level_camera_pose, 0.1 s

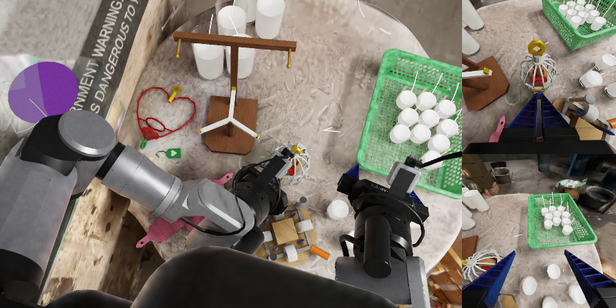R 314 740 198, 33 56 76, 92 0 -40, 103. L 105 832 218, 46 70 54, 75 0 -66, 10. Camera 914, 0 95 32, 100 0 0
R579685299533556576592500460103 L526708304546570554575500434010

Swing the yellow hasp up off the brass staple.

R579685299533556576592499460103 L526701304546571554575500434000
